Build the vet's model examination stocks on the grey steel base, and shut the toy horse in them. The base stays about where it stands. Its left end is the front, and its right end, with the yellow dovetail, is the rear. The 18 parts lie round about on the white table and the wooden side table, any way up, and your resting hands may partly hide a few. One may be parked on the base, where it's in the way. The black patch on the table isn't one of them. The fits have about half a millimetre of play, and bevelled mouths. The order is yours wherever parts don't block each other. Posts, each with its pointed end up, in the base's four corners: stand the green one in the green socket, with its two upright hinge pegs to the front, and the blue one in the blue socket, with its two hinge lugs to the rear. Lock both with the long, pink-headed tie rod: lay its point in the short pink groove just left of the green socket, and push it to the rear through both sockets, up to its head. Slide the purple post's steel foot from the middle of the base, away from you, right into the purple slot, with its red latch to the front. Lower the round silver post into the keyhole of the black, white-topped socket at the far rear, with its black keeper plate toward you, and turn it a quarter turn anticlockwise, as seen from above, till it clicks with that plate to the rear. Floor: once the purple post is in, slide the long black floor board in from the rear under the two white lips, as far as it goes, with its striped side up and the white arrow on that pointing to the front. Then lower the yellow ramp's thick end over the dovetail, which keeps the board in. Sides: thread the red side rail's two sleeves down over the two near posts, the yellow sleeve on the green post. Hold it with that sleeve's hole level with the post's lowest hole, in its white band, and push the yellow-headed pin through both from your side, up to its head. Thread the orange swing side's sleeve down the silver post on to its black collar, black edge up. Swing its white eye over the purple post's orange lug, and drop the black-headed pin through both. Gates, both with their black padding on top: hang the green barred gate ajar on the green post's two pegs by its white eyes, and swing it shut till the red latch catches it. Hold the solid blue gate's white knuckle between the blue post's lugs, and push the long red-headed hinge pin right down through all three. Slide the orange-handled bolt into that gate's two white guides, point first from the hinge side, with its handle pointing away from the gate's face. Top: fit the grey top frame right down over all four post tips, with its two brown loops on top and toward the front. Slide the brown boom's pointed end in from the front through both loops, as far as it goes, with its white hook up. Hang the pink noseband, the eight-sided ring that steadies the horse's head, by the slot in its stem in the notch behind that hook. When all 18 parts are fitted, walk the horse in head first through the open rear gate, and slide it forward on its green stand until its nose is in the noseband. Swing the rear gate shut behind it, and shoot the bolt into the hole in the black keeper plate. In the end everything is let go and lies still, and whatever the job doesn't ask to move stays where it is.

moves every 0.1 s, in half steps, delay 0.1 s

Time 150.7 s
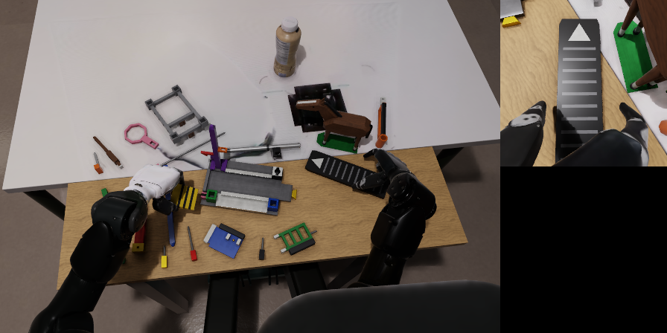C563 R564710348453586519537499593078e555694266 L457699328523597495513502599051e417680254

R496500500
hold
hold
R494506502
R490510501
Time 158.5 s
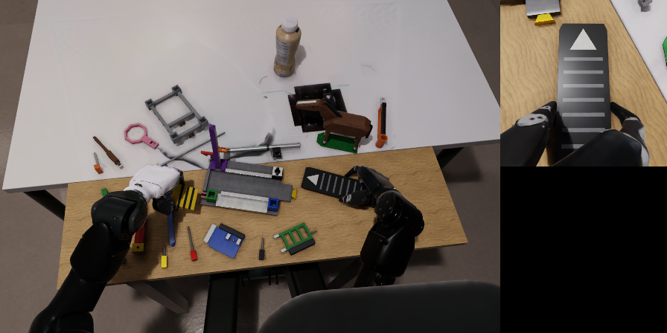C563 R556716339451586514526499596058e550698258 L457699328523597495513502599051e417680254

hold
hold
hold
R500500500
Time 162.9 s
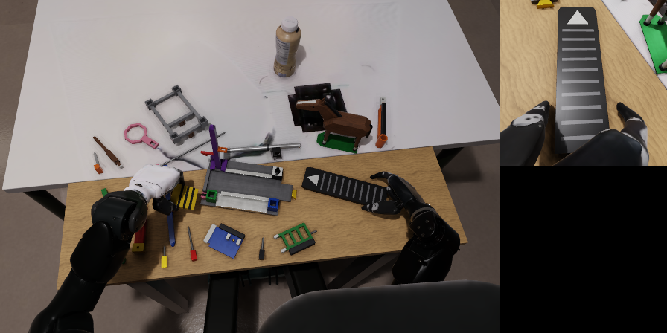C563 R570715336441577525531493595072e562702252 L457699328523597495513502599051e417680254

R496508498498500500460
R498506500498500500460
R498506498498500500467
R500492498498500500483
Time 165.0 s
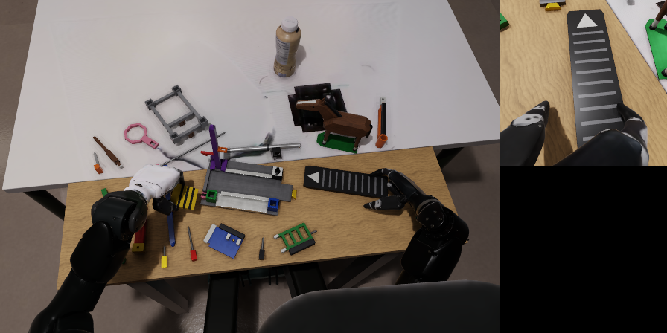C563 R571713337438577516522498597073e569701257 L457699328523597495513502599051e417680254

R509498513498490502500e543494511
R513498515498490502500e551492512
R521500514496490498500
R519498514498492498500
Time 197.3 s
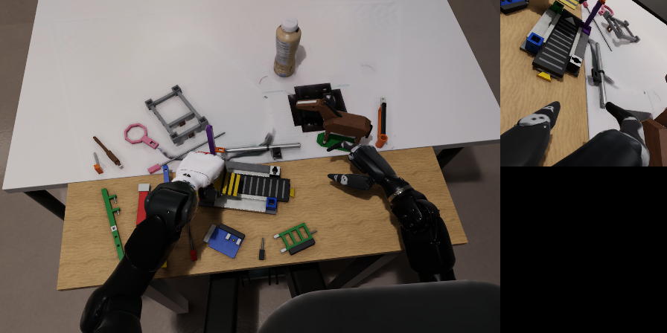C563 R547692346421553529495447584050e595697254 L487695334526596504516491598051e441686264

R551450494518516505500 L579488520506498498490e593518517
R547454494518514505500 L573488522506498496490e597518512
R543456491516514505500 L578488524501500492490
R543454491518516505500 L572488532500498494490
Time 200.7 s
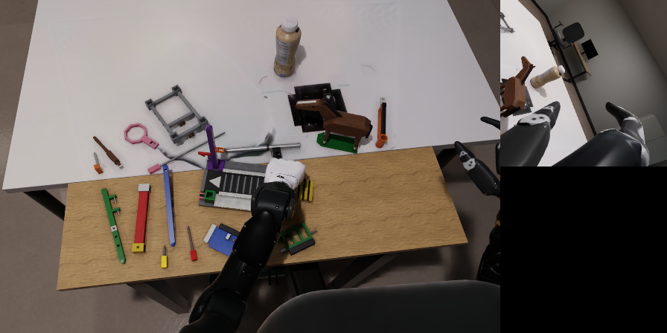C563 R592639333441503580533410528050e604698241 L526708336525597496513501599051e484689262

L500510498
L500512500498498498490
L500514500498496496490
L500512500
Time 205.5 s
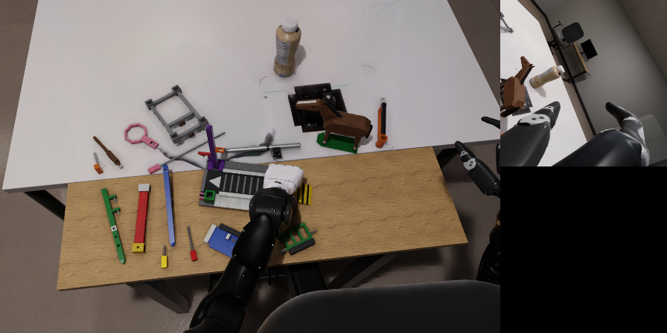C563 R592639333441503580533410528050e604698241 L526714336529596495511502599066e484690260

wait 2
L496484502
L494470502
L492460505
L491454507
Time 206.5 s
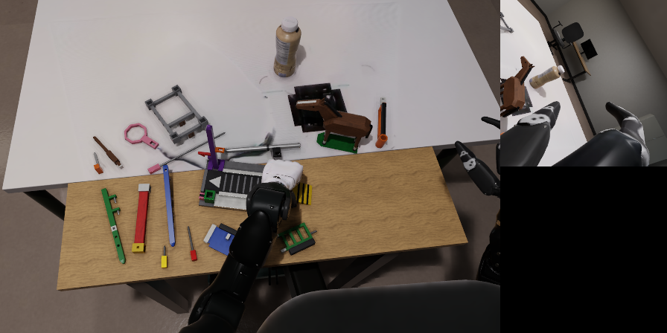C563 R592639333441503580533410528050e604698241 L524707336529596494512502599067e482689263

L498496504
L498496504
L498498504
L498498504
L500498502
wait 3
L475468516510500501500
L447434532520500502500
L431414539526500502500
L429412535524502504500
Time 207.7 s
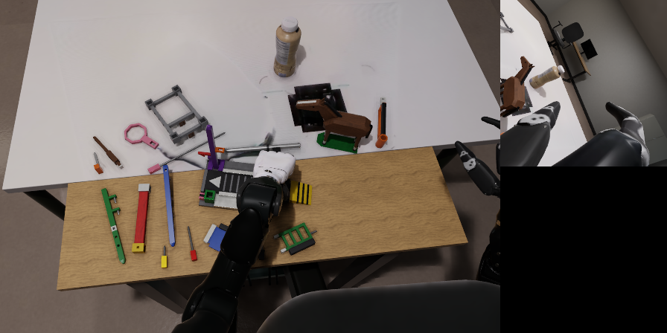C563 R592639333441503580533410528050e604698241 L515695341528596506511490599067e477688266

L432410527526504506460
L430406523527506508460
L429406512527508510484
L425408506527508512500
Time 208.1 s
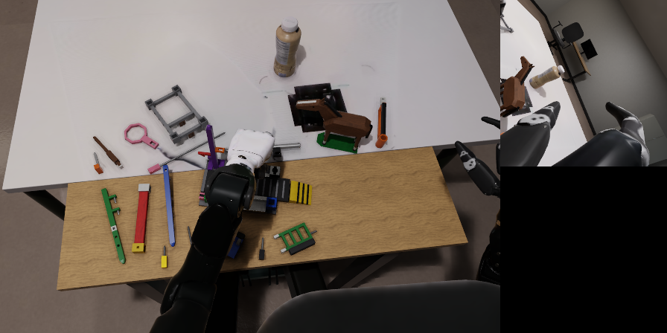C563 R592639333441503580533410528050e604698241 L504680344525595520516476596029e467685270

L422412500529510518500
L418416496528512522500
L418434494524510524500e399468514
L422452494522508524500e397468506
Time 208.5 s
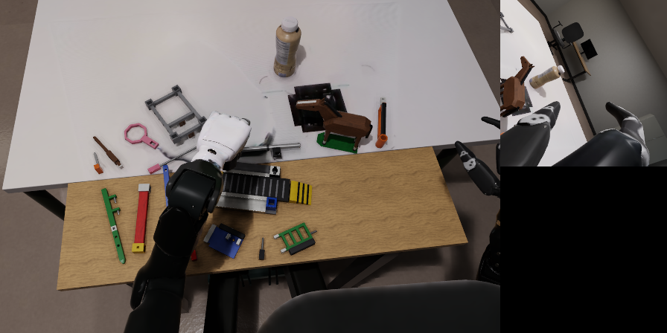C563 R592639333441503580533410528050e604698241 L488663343515592536528461588029e451681273

L434468495516506521500
L434484499516506523500
L430494501516508527500
L440502499510506521500e416476477
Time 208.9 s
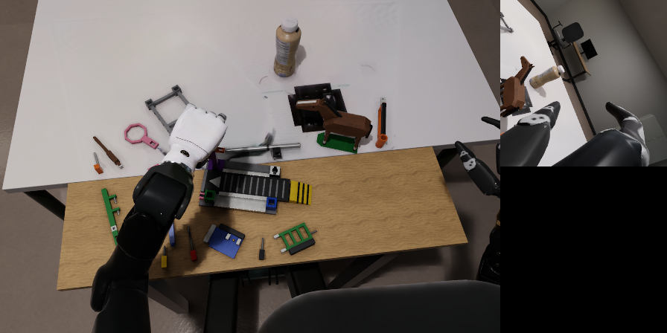C563 R592639333441503580533410528050e604698241 L477660343504589545538457582029e437677272

L436514499508504521500e410476469
L428524500510506525500
L428530498508506525500
L429536490504504524500
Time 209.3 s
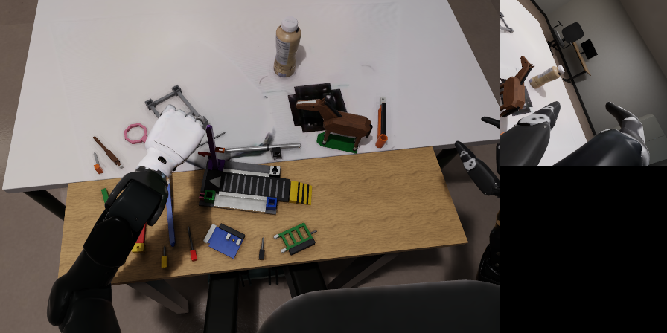C563 R592639333441503580533410528050e604698241 L464662343493584554548456576029e420673264

L427536484504506524500e420474446
L423536482506506525500e414466439
L445528488501502516500
L449530480499502516500
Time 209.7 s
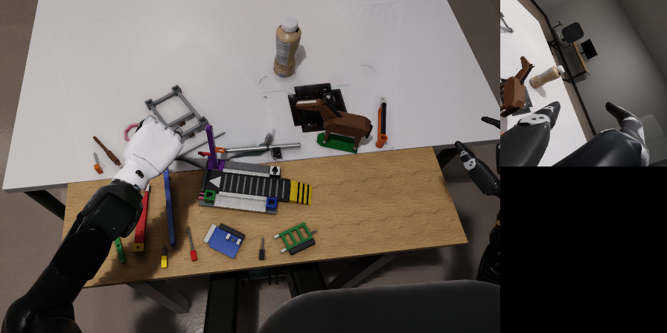C563 R592639333441503580533410528050e604698241 L452666341484581557555460573029e409669256

L450530472503506518500
L433538465502506524500e435460435
L454528474499504514500e447456456
L452526470499504516500
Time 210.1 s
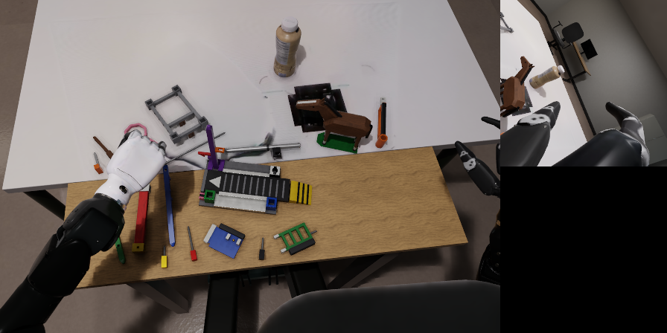C563 R592639333441503580533410528050e604698241 L443671336477577559562465570029e401665247

L453526462501508518500
L442538451498510524500
L461528465497506516500e465460457
L465532461493508513500e467452461
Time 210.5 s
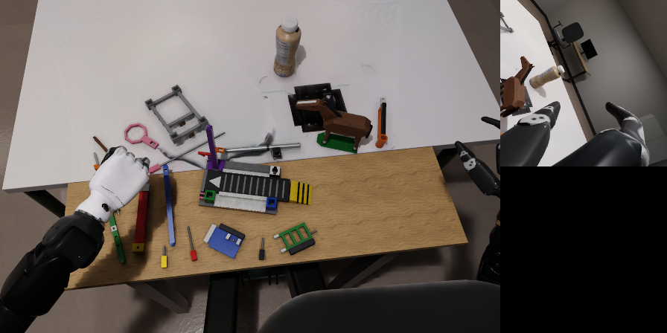C563 R592639333441503580533410528050e604698241 L435675329473573562571471565029e393657237

L463534455495514518500
L452542448494514522500
L458558447486514519500
L462566449483516517500e480454468
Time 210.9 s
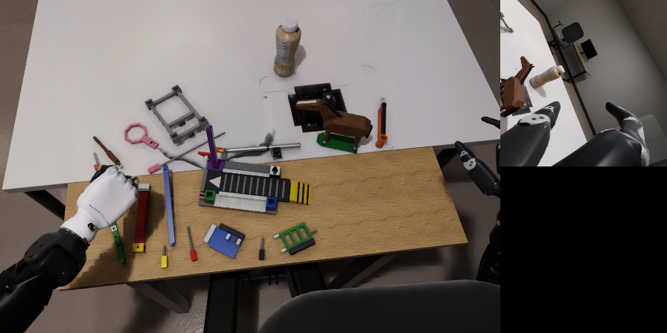C563 R592639333441503580533410528050e604698241 L429680322471571564579480558029e388650230

L465564455483516515500e484454479
L467564463483516513500
L472566468481516507500
L476566470480514504500
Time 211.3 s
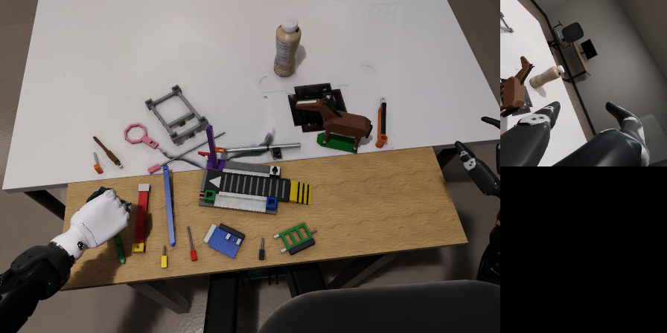C563 R592639333441503580533410528050e604698241 L424694315474577559588493548029e386644227

L484548479486508505500e497482508
L489540485488506501500e497480516
L493532491488508499500
L490530495490506499500
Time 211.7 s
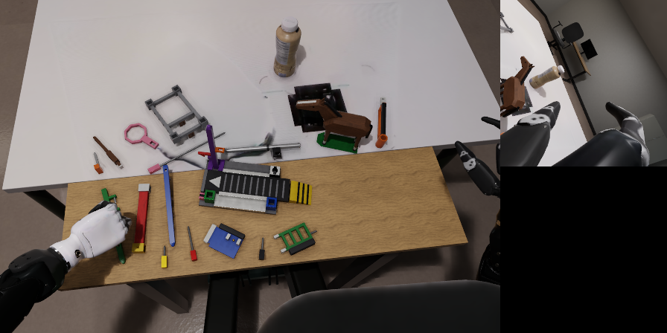C563 R592639333441503580533410528050e604698241 L422701312476581554590497544029e385643228

L496528494492504499500
L501526492492504499500e501490516
L503522492492504499500e500486520
L498514498494504500500
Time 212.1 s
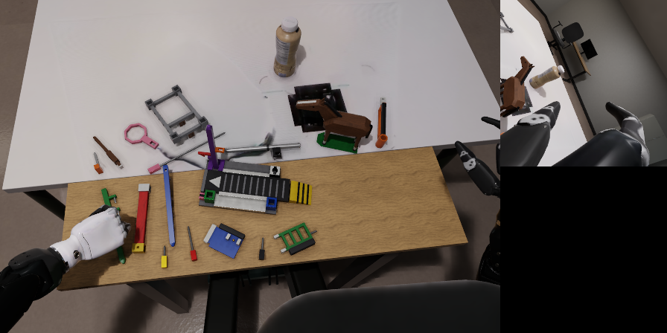C563 R592639333441503580533410528050e604698241 L421706311478584550591499541029e386642230

L494510500496502500500
L496516496494502500500
L501518492494504500500
L502512496e501488514
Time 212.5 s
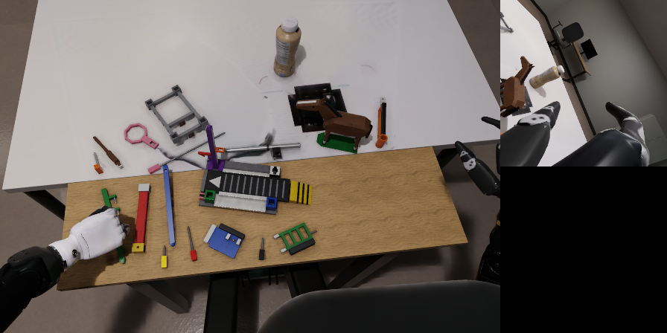C563 R592639333441503580533410528050e604698241 L420708310479585549592500540029e386641232

L504508496e501488512
hold
hold
hold
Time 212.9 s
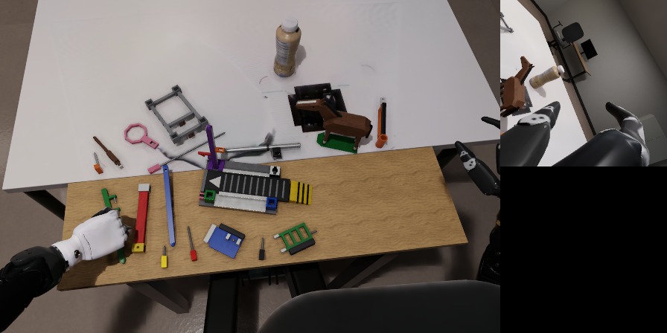C563 R592639333441503580533410528050e604698241 L421708310479585549592501539029e386641233

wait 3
L498504504
L497508508
L495512510
L501514508
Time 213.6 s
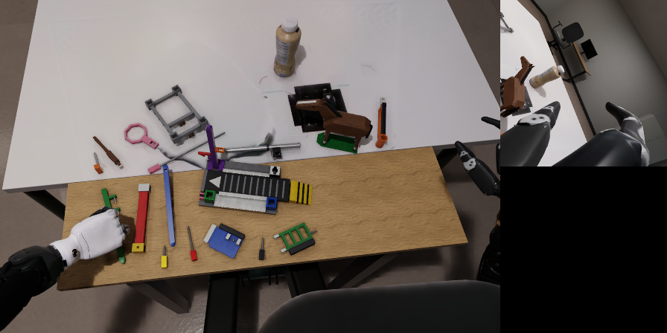C563 R592639333441503580533410528050e604698241 L419709312479585548592500540029e386640234

L502510506e503494518
L502510506e502492520
L499508510
L497510514
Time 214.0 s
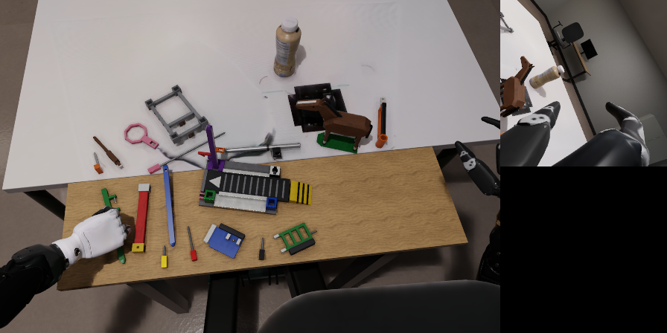C563 R592639333441503580533410528050e604698241 L419711313479585548592501539029e387641237

L501514512
L502510506
L504504502
Le501494508
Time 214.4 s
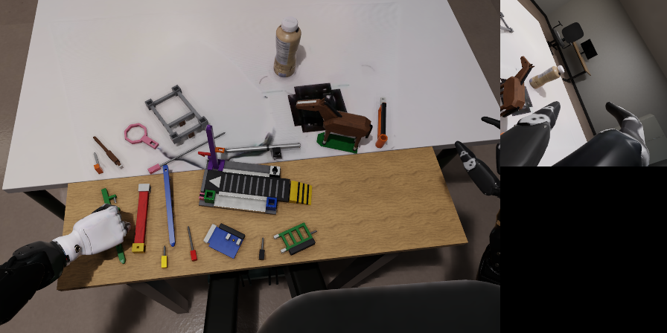C563 R592639333441503580533410528050e604698241 L419713314479585548592500540029e387641238

Le501494508
hold
hold
L500504500
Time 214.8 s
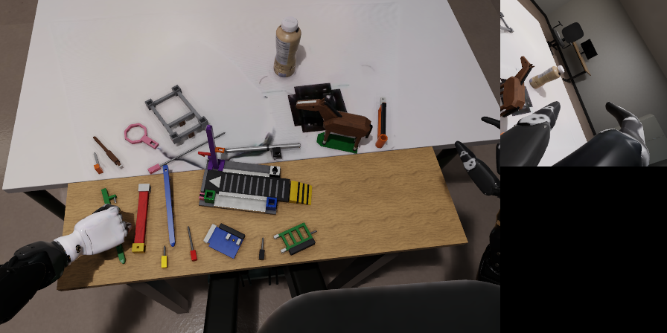C563 R592639333441503580533410528050e604698241 L419713314479585548592500539029e387641238

L500506500
L500508500
L502508498
L500508498
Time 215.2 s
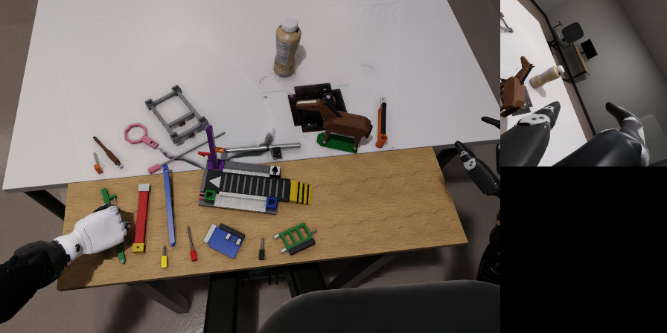C563 R592639333441503580533410528050e604698241 L419713314479585548592500539029e387641239

L500510498
L500510498e501494510
L502510498e501494510
L500506500
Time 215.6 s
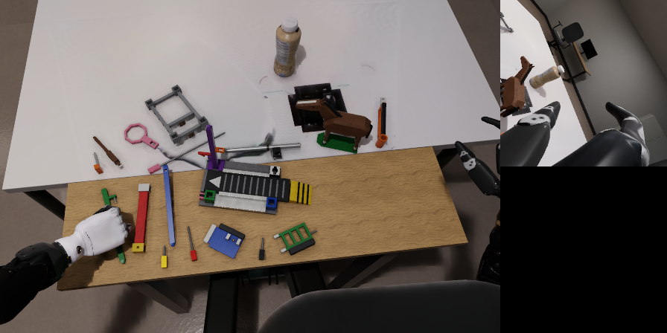C563 R592639333441503580533410528050e604698241 L419715313479585548592501539029e388641239

L500504504
L500506502
L502508500
L502508500
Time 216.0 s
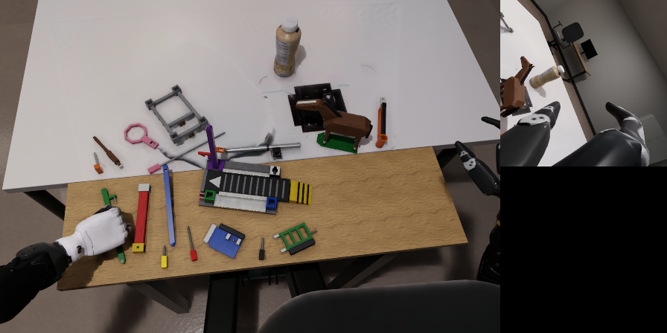C563 R592639333441503580533410528050e604698241 L418715314479585548592500539029e388641240

L502508498
L500500500
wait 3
L500502496
L502504494
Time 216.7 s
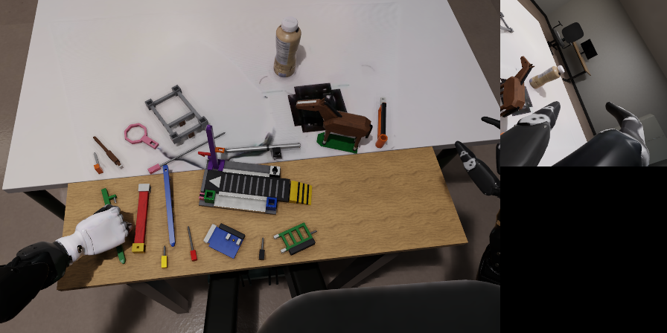C563 R592639333441503580533410528050e604698241 L419715315479585549592500539029e388641240

L500506494
L500506496
L500508496
L500500500
L500500500
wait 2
L500506496500500500471
L500510494498500500471
L502508496498500500494
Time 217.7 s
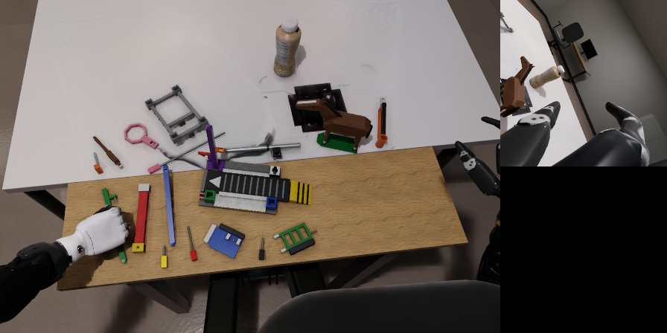C563 R592639333441503580533410528050e604698241 L419715314479585549592500539010e388641240

L502506498498500500493
L502486496498500500493
L502466496
L502452498
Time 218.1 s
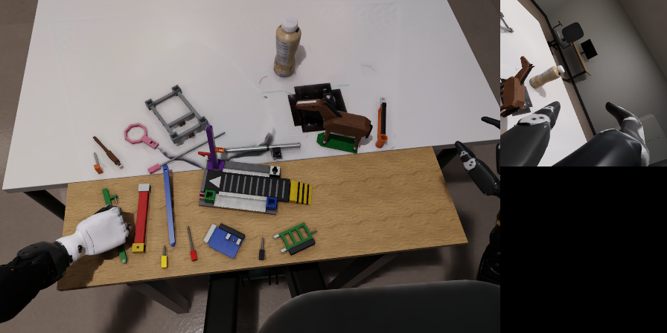C563 R592639333441503580533410528050e604698241 L420713313480586547592501539010e387639240

L496442504
L496460506
L496482506
L498496502
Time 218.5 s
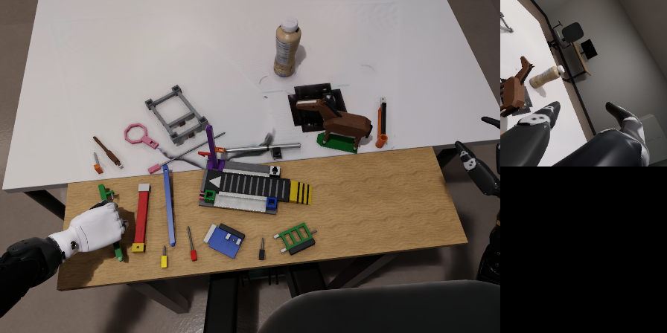C563 R592639333441503580533410528050e604698241 L419707314479585548592501539010e386635238

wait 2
L530470502499498484493
L560442503498498470493
L574424506501502466493
L574422504501502466493
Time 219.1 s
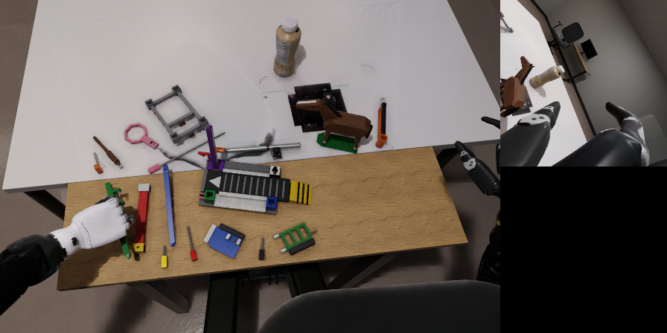C563 R592639333441503580533410528050e604698241 L428699314493589545590486540010e386634238

L576422502501504466493
L578422502501504466493
L580422504501504464493
L582424504501504464493
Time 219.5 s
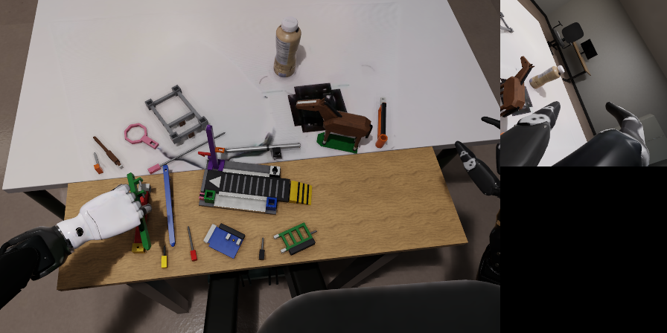C563 R592639333441503580533410528050e604698241 L445682314519588544583462540011e386632240

L582430504499504466493e506494523
L586432507499504464493e510498529
L583436511499502466493
L583442513497502466493
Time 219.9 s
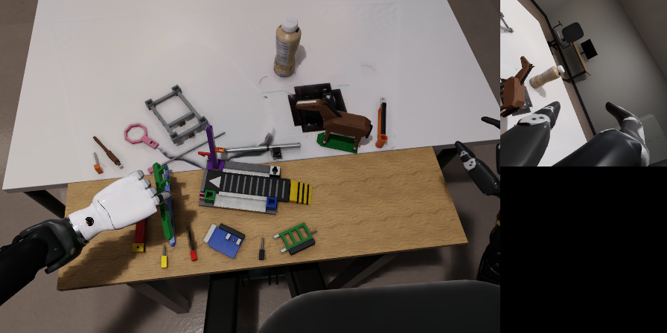C563 R592639333441503580533410528050e604698241 L461669315541581541571443541011e388633244

L579454514493500467493
L575462516491498467493
L551476512494498479493
L551478510494500477493
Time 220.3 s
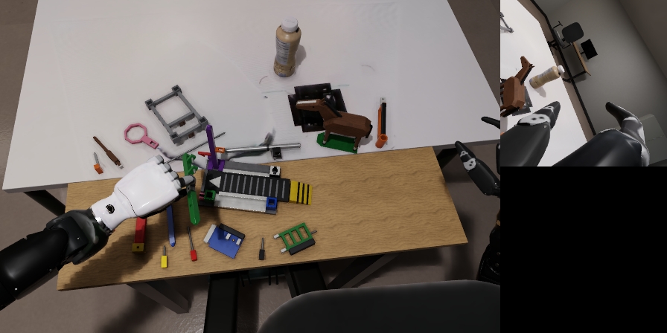C563 R592639333441503580533410528050e604698241 L472664318555575537560434545011e391637250

L559472515490498471493
L543480509494500479493
L546480506494500479493
L549472510490498471493
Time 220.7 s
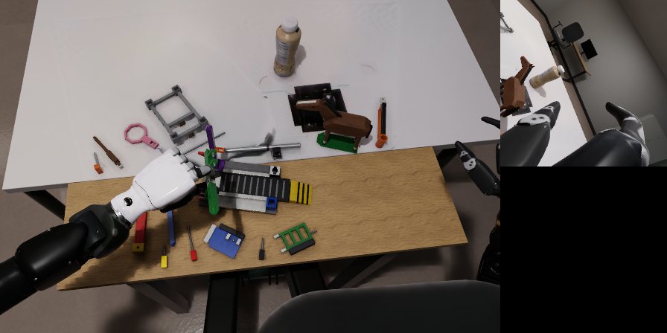C563 R592639333441503580533410528050e604698241 L480660320565568534549429550011e395642255

L559466513491500465493
L557466511491500463493
L549466514491498463493e536560523
L543468515493496463493e539564519
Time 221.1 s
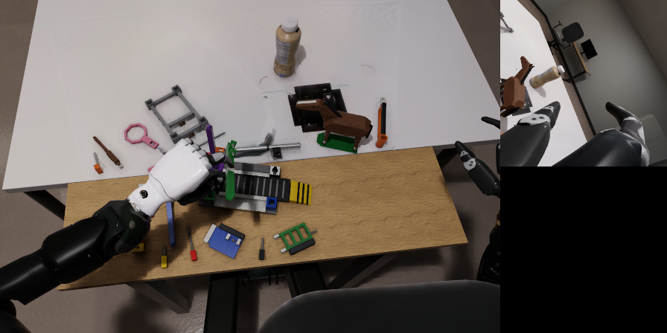C563 R592639333441503580533410528050e604698241 L490652322580552530530422555011e400649260

L537470519495494461493
L530472520495492461493
L524472522497492462493
L518472521497490464493
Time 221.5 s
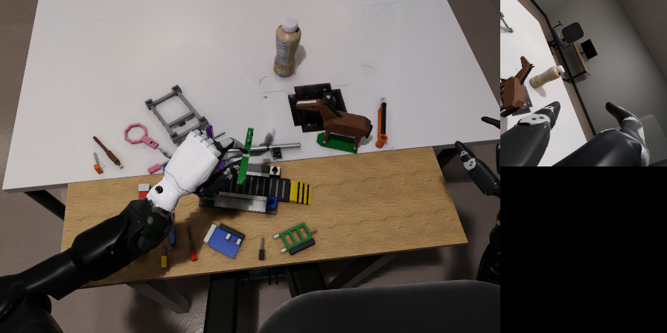C563 R592639333441503580533410528050e604698241 L496646326590531532507419558011e408660263

L517476519497490464493
L515478515497492464493
L515484513495494461493
L513484511495496461493e556562496
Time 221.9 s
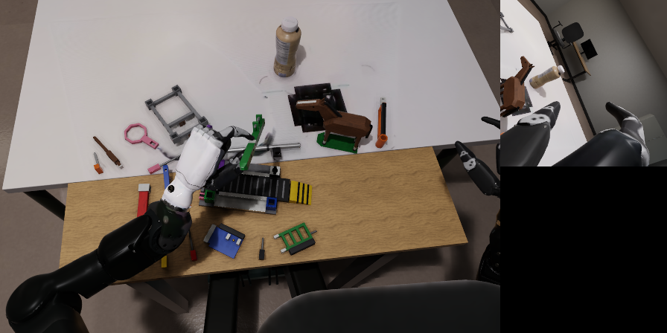C563 R592639333441503580533410528050e604698241 L499641329593508537483421559011e416669264

L513486507493498461493
L512486503493498461493
L510488499495500461493
L510490497495502461493
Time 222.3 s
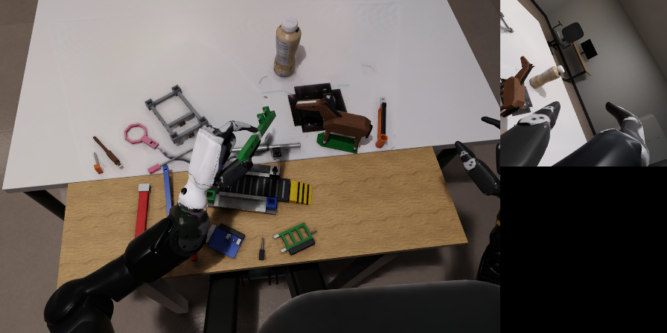C563 R592639333441503580533410528050e604698241 L501638330591486538464430561011e426679264

L506492496495504461493
L504492494495504461493
L503492492495504463493
L501494490497504464493
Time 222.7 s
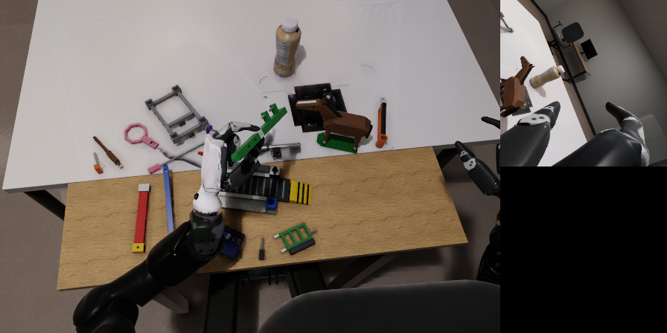C563 R592639333441503580533410528050e604698241 L502636328586464536449443565011e435685262

L500498494498502476493
L500502500497500492493
hold
Le506506494
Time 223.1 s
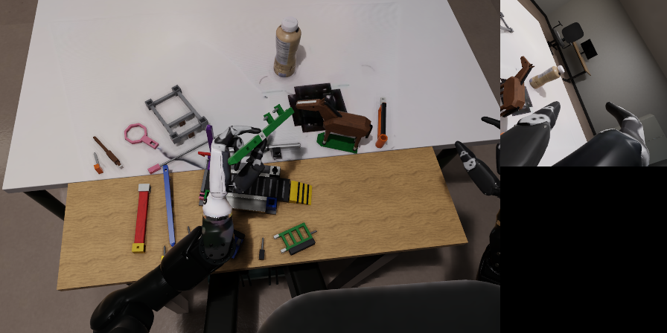C563 R592639333441503580533410528050e604698241 L502635328582456535445449566011e440688261

Le506506494
L498504502
hold
hold
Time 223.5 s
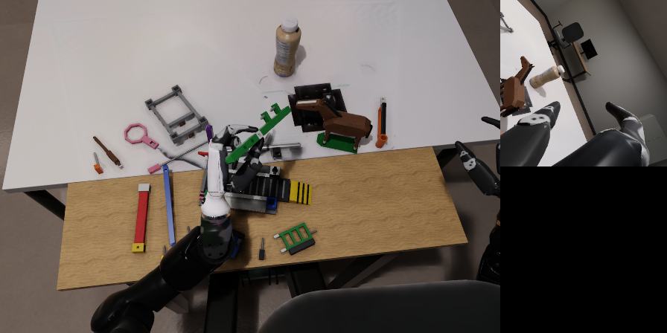C563 R592639333441503580533410528050e603698241 L502635328582456536444450566011e440689260

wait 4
R472496494502498500500
R443494488504496500500
R425492484506494502500
R423486488504494504500
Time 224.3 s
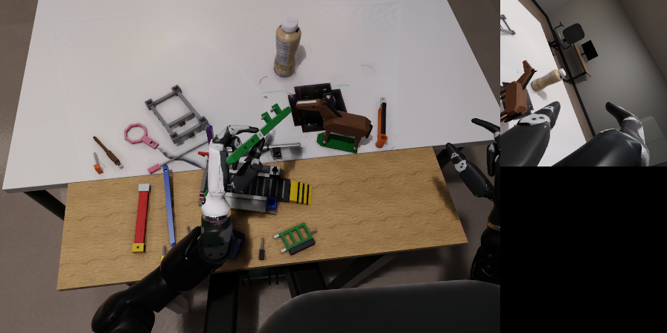C563 R584639331440503580532409527050e600699242 L502635328582456536444450566011e440689260

R424478494504494504500
R424474496506494504500
R423472504504492504479
R423468510500492504479
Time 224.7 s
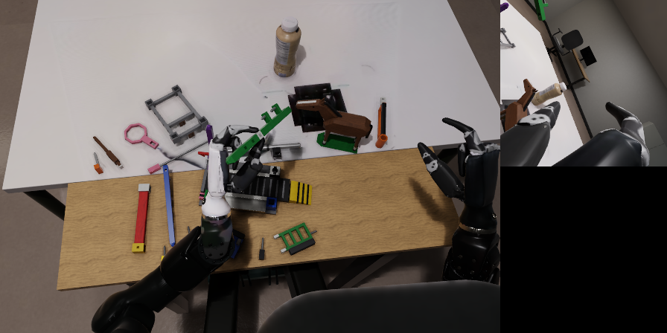C563 R569635331437501578533410528035e590701247 L502635328582456536444450566011e440689260

R427462512500492502493
R425462510502492502500
R423464510502492502500e414494549
R423466510502492502500e400494546
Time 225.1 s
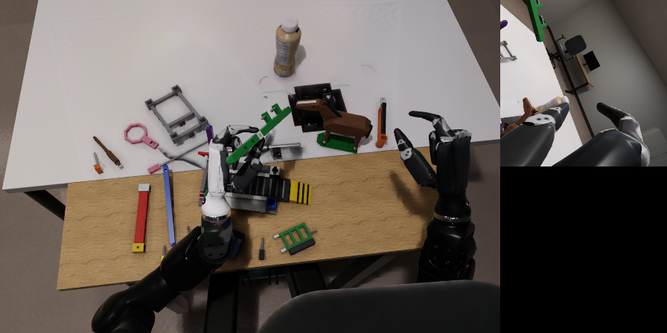C563 R557632334435503576531410531030e581701254 L502635328582456536444450566011e440689260

R422474500506494506500
R420488492508496505500
R421500488506498502500
R427514480508500503500e417510461
